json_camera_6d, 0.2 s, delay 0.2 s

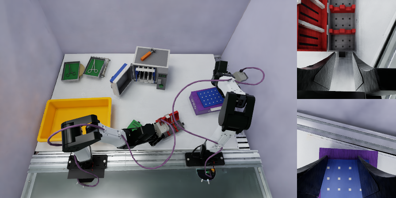R 459 -48 1020, 72 14 68, 27 84 -46, 60. L 63 201 955, 75 -5 66, 44 78 -44, 35. Camera 956, 1 -49 -87
{"right": {"position": [0.459, -0.048, 1.020], "rotation": [0.634, -0.520, -0.573, 0.275, 0.843, -0.462], "gripper": 0.060}, "left": {"position": [0.063, 0.201, 0.955], "rotation": [0.496, -0.620, -0.608, 0.443, 0.783, -0.437], "gripper": 0.035}}

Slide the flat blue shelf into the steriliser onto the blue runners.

{"right": {"position": [0.463, -0.041, 1.027], "rotation": [0.626, -0.535, -0.567, 0.282, 0.833, -0.476], "gripper": 0.060}, "left": {"position": [0.058, 0.205, 0.958], "rotation": [0.503, -0.619, -0.603, 0.436, 0.784, -0.441], "gripper": 0.036}}
